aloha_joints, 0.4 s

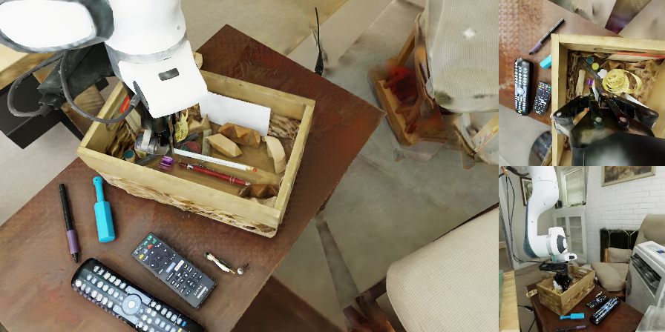R joints 22 39 -21 -147 -53 187 30, 356 30 68, 0 -13 -99, -49 87 -11, 6. Camera 641 -85 545, -31 33 -89, 74 68 -1
[0.390, 0.674, -0.369, -2.570, -0.926, 3.260, 0.521, 0.07]

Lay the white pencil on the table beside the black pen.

[-0.082, 0.235, -0.017, -2.796, -0.692, 3.004, 0.261, 0.01]
